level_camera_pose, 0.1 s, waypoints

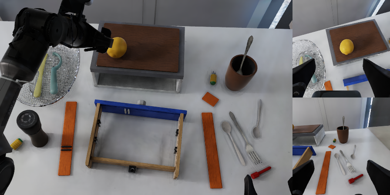R 304 694 167, -1 25 97, 100 9 -1, 100. L -124 579 495, 21 78 59, 94 0 -33, 92. Camera 861, 2 87 48, 100 -3 0
R576674292499525597600509499100 L469645374521578559594500467092

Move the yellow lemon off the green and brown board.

L476651380521579557594499467092
